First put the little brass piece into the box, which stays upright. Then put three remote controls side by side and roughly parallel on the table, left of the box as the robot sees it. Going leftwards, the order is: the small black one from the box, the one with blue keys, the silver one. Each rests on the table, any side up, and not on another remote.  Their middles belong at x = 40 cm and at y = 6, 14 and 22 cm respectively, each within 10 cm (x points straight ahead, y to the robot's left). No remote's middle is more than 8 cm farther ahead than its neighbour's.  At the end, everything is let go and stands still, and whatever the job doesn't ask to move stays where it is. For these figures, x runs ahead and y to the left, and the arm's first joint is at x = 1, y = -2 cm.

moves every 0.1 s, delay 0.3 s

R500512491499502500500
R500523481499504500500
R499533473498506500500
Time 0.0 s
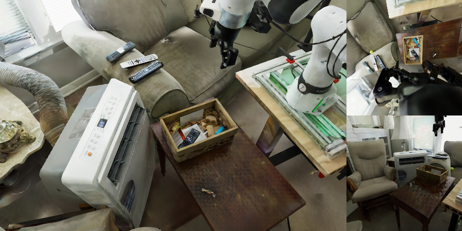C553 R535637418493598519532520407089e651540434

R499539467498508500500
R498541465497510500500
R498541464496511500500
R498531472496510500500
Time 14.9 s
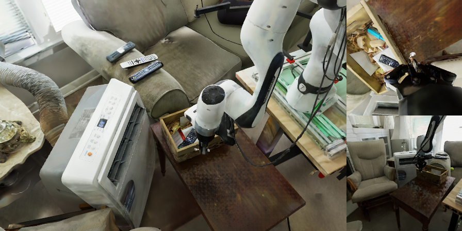C553 R527720380498600503500503400014e585562411

R518481539502480500490
R517482542502478501490
R515485534501482501490
R516487538501480502490
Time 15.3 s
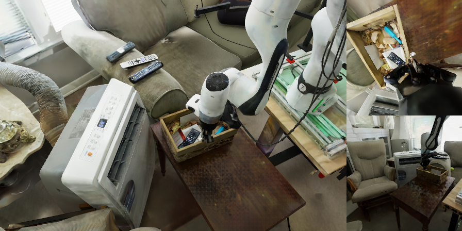C553 R530716390499600505519505402014e589558417

R517488541502478502490
R515489534502482502490
R515491539502480502490
R515494541501478502490
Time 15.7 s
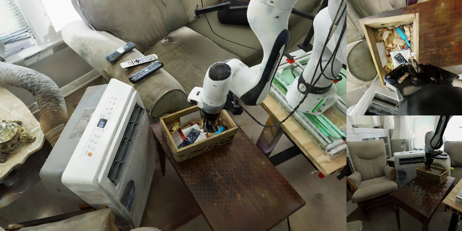C553 R533715401498600506537506407014e591555421

R514494534501482501490
R514501536501480501490
R514507536501478502490
R512507527501482502490
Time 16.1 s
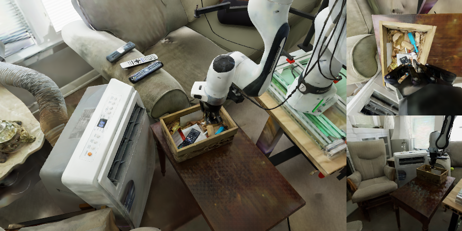C553 R535716412496600507554508416014e592554425

R512519523500487501490
R511529517500491500490
R509531511499494500490
R506537507499496500490
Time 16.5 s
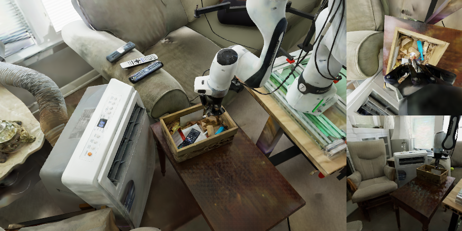C553 R537718422494599508567510426014e589556427

R503538502
R501535499
R501532497
R500528496
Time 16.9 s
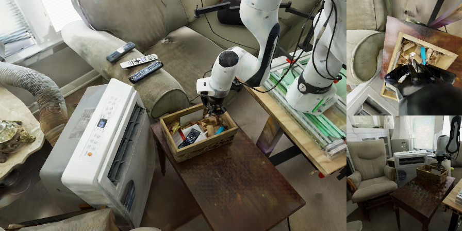C553 R540727426493599507571510430014e583562424

R500523496
R501519496
R501513496
R502510496
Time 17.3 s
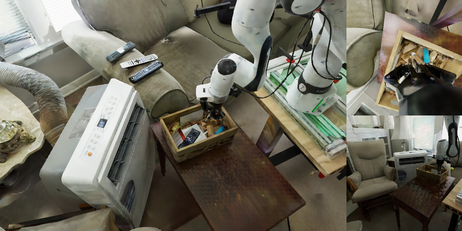C553 R540735427493599508572510431014e576570418

R502509496
R502509496
R503510496499503500490
R503510496499503500490
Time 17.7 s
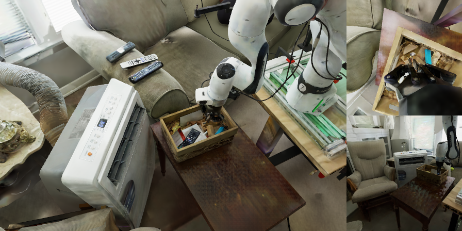C553 R539739427493599508572511432014e573574416

R503508495499503500490
R503505495498503500490
R503503495498503500490
R503501496498503500490
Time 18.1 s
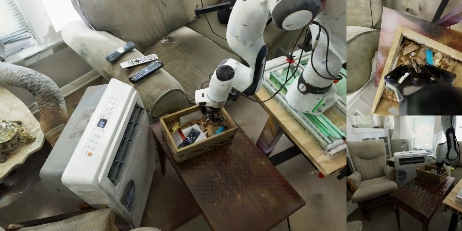C553 R539741427493599509572511432014e572576414

R503500496498503500490
R503500496498503500490
R503500496
R504500496
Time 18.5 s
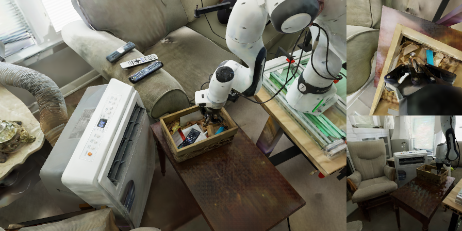C553 R539742427493599509572511432013e572577414

R504500497
R503500498
R503500499
R502499500
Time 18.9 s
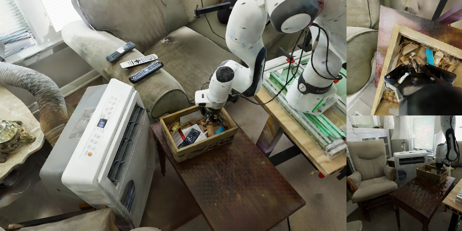C553 R539742426493599508570511430013e572577414

hold
hold
hold
hold
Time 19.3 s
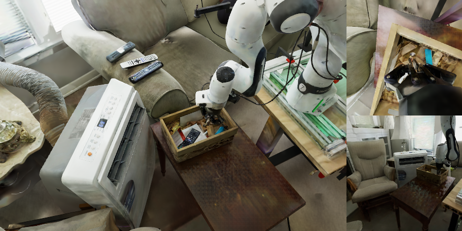C553 R540742426493600507571510430013e572578414

hold
R500499500500500500514
R500499500500500500512
R500499500500500500512
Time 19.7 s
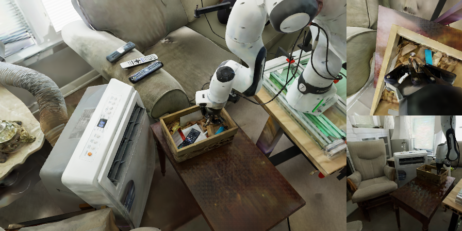C553 R540742426494600507571510430013e571578414

hold
hold
hold
hold
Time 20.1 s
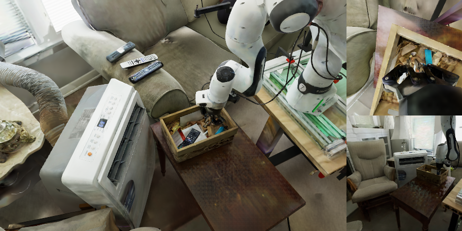C553 R540742426494600507571509430026e572577415

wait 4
R495487496
R491475493500499500500
R481472485499495498519
R472472481499492497519
R467476480499489496515
R471484487499490497506
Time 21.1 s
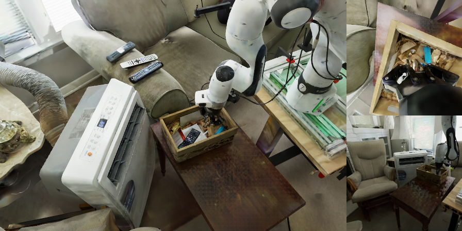C553 R538739422494600505571508430029e573574420

R477492488499491497517
R483499487499492496518
R486502485499493495514
R488503485499494496505
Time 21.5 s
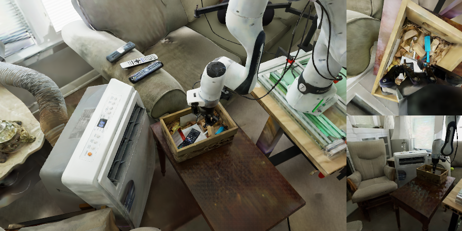C553 R529731417495600503577506437048e577568432

R489505487499495496500
R492506489499496496500
R493508489499497496500
R494508489499497496500
